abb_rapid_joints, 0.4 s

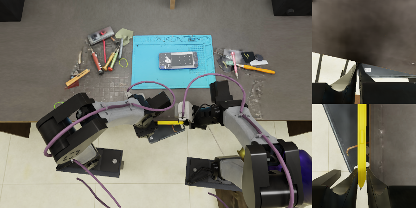R joints 11 79 28 -33 -48 -83, 166 -94 25, -7 74 -67, 99 11 1, 11. L joints -49 96 39 -34 0 -75, 113 44 -23, -2 1 -100, 44 -90 -2, 3. Camera -14 -11 875, 27 3 -96, 10 -99 -1
T_ROB_R: MoveAbsJ [11.1,78.7,28.3,-33.4,-47.8,-82.7], vmax, fine, tool0;
T_ROB_R: g_MoveTo 10.6;
T_ROB_L: MoveAbsJ [-49.5,95.5,38.6,-34.2,0.2,-75.3], vmax, fine, tool0;
T_ROB_L: g_MoveTo 2.9;

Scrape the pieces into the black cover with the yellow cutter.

T_ROB_R: MoveAbsJ [11.6,78.2,27.8,-34.1,-46.2,-82.3], vmax, fine, tool0;
T_ROB_R: g_MoveTo 0.6;
T_ROB_L: MoveAbsJ [-49.2,95.1,38.7,-34.1,0.5,-74.9], vmax, fine, tool0;
T_ROB_L: g_MoveTo 0.0;
